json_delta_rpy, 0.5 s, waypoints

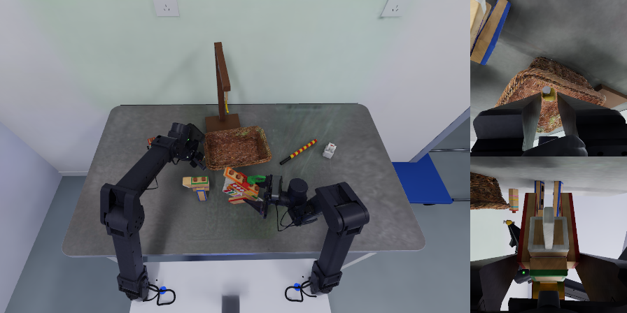R 308 -70 110, 23 97 -3, -97 23 -5, 63. L 460 114 122, 36 -38 -85, 76 65 3, 16. Camera -92 -8 955, 56 -2 -83, -3 -100 1

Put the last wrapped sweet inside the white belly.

{"right": {"grip": 0.25}, "left": {"position": {"x": -82.8, "y": -52.8, "z": 51.2}, "rotation": {"roll": -5.9, "pitch": -2.2, "yaw": -34.3}, "grip": 0.00}}
